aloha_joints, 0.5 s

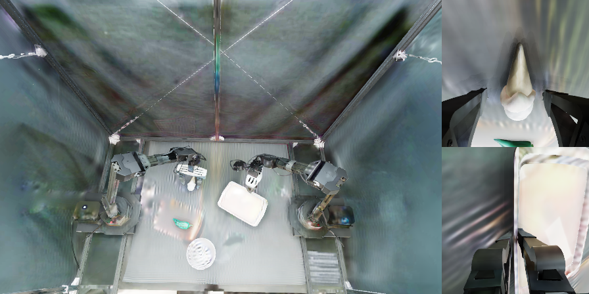R joints -40 9 31 30 61 -29, 121 -174 54, -42 19 -89, -78 43 46, 5. L joints 35 27 11 -15 67 -39, 155 131 16, -34 7 -94, -16 -99 -1, 68. Camera -231 -12 1238, 45 -1 -89, 2 -100 2
[0.606, 0.471, 0.184, -0.268, 1.172, -0.686, 1.00, -0.698, 0.150, 0.539, 0.528, 1.060, -0.513, 0.07]

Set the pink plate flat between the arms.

[0.606, 0.471, 0.184, -0.268, 1.172, -0.686, 1.00, -0.484, 0.150, 0.522, 0.623, 0.846, -0.141, 0.00]
